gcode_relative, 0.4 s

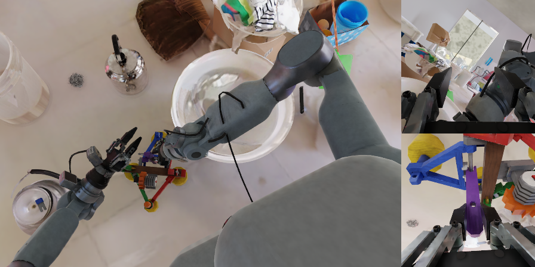R 403 119 198, 28 45 -85, -87 50 -2, 20. L 421 125 409, 30 -89 34, -80 -4 60, 59. Camera 110 68 1198, 28 -14 -95, -44 -90 0

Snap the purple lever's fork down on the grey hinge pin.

T1 G91 G1 X0.5 Y0.6 Z-3.3 A-0.6 B0.3 C0.3 S8.8
T2 G91 G1 X0.0 Y0.0 Z0.0 A0.0 B0.0 C0.0 S59.5
